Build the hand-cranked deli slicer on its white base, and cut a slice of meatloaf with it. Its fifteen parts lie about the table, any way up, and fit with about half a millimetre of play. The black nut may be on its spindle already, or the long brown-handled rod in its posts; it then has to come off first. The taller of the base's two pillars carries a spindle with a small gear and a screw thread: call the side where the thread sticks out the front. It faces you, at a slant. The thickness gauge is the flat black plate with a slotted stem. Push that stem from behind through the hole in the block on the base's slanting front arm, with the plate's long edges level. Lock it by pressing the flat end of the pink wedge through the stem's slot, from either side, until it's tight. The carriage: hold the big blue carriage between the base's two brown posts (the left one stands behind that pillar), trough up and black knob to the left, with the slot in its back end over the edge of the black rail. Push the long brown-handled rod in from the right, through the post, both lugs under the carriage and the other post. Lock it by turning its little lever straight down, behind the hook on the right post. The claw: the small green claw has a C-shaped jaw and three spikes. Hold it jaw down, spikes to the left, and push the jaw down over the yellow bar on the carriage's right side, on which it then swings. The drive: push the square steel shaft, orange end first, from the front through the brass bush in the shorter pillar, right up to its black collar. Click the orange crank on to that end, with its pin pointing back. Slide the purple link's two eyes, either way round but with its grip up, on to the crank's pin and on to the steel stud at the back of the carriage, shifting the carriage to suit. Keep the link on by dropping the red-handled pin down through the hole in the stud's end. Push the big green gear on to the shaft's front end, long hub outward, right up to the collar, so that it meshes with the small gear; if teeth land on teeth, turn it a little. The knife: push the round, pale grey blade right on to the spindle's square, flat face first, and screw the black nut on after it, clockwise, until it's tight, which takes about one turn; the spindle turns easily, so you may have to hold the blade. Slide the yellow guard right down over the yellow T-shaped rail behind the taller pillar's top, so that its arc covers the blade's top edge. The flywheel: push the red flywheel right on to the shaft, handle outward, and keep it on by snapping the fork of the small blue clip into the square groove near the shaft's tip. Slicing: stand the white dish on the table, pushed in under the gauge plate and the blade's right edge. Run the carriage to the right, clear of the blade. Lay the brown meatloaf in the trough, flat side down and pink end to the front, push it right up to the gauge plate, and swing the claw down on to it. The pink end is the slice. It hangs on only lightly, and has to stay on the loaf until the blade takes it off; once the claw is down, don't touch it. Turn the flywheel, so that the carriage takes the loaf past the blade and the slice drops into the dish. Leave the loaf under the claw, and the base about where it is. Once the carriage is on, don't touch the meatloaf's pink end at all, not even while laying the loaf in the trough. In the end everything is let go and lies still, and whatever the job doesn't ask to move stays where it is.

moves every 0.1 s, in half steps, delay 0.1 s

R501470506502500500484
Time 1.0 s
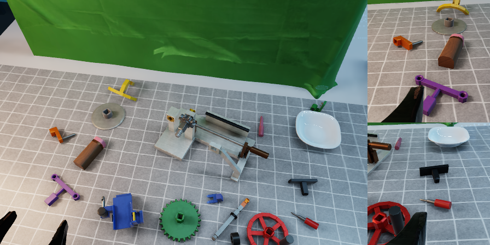C555 R578635264520530593598501479100 L429632288512529595598509485100

R500438514506500499484
R502398526510500496492
R502374534513500496500
R503362542515500495500
R504360548517498493500
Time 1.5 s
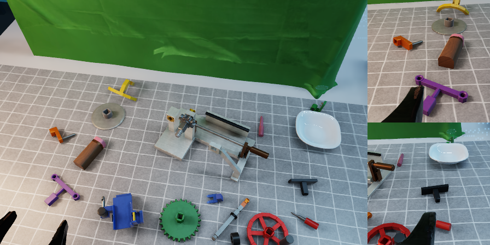C555 R578618268520527594598501479085 L429632288512529595598509485100

R511370561513500494500
R519378572511504492500
R526430579503504491500
R530478580496506489500
R531510576492506487500
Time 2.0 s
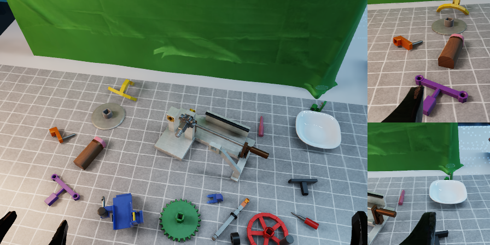C555 R581600280521523595598500478085 L429632288512529595598509485100

R527528570490502488500
R522534567490500490500
R520540566490498492500
R515548562491496493500
R511552561491494495500
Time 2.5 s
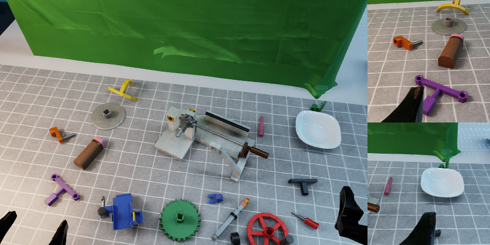C555 R585612295523534591597491479085 L429632288512529595598509485100

R508554557491492497500
R501560553490490502500
R496566547489486504500
R491568544489486504500
R486570539489484506500
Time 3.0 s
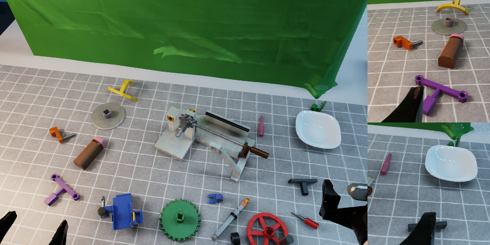C555 R586628304517546587598490486085 L429632288512529595598509485100

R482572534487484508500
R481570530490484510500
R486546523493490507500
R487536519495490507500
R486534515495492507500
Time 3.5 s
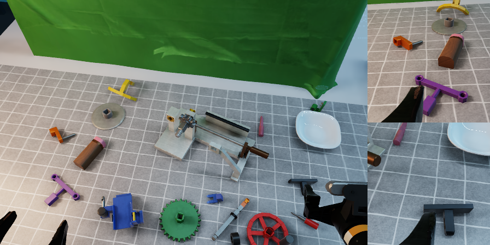C555 R583642308508555583600494494085 L429632288512529595598509485100

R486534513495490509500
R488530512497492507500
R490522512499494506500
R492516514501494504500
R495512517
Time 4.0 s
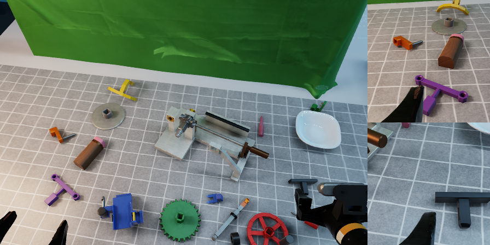C555 R580649309502559580600499499085 L429632288512529595598509485100

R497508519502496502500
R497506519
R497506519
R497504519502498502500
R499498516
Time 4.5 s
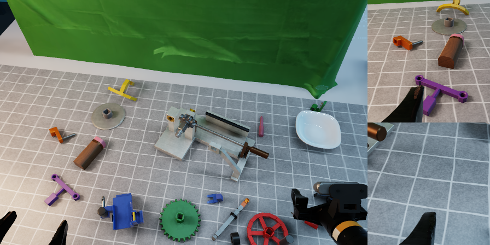C555 R580653310500560580600500500085 L429632288512529595598509485100

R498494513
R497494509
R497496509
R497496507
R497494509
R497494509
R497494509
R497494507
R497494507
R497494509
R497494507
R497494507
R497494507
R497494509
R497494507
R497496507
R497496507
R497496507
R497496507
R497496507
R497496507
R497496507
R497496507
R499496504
